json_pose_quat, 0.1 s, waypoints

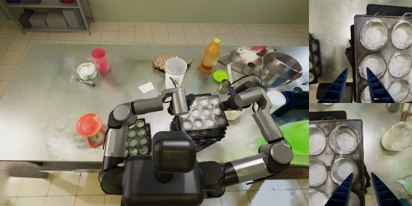R 406 -410 334, 29 2 -96, 10 -99 1, 39. L 384 -123 334, 31 -14 -94, 10 -98 18, 36. Camera -96 49 1243, 52 -2 -85, -1 -100 2
{"right": {"position": [0.406, -0.410, 0.334], "rotation": [0.002, -0.987, -0.052, -0.149], "gripper": 0.039}, "left": {"position": [0.384, -0.123, 0.334], "rotation": [0.080, 0.983, 0.061, 0.151], "gripper": 0.036}}

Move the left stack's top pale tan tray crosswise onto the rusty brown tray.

{"right": {"position": [0.403, -0.442, 0.373], "rotation": [0.003, -0.986, -0.053, -0.158]}, "left": {"position": [0.375, -0.094, 0.373], "rotation": [0.083, 0.983, 0.061, 0.153], "gripper": 0.037}}
